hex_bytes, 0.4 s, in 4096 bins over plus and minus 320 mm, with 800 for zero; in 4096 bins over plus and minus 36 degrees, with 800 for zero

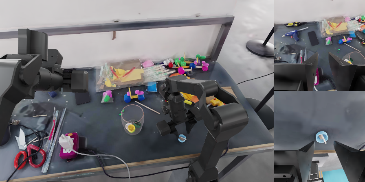R 189 665 358, 27 92 -30, 93 -16 34, 43. L -233 404 398, 2 76 66, 100 -1 -2, 22. Camera 699, 0 74 67, 100 0 0

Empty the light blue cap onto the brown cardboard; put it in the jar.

8137F583A8096215B37D0800800800800800800BFB
